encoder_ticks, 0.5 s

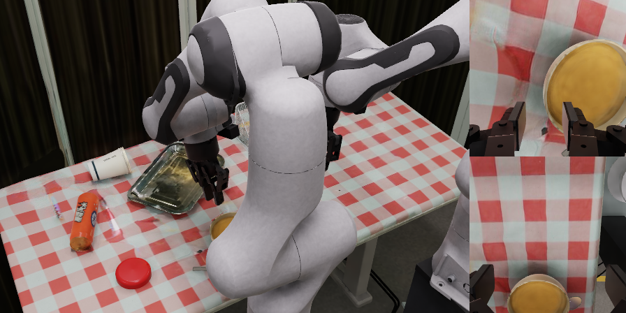R joints 19 -29 18 -159 23 135 65, 295 -13 219, 0 15 -99, -100 1 0, 85. L joints -3 3 -4 -144 -7 131 29, 391 183 113, -27 -7 -96, -93 -24 28, 30. Camera -538 626 1059, 69 -37 -63, -47 -88 0
2260,1719,2255,234,2306,3584,2789,85,2019,2077,1998,412,1964,3536,2380,30

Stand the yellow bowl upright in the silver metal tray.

2260,1719,2255,235,2307,3584,2790,85,2017,2145,1993,379,1955,3638,2388,30
